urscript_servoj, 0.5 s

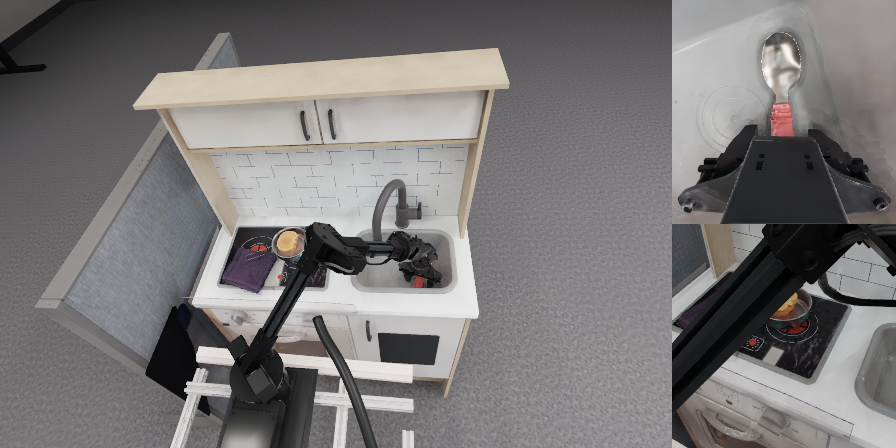R joints -45 48 -4 7 39 -33, 305 -288 -47, 14 -5 -99, -29 -96 1, 45. Camera -192 -258 764, 62 19 -76, 14 -98 -13
servoj([-0.7822, 0.8337, -0.0660, 0.1141, 0.6804, -0.5776])
rq_move(52)

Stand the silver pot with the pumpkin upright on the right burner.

servoj([-0.7862, 0.6986, -0.0091, 0.1037, 0.7659, -0.5648])
rq_move(47)
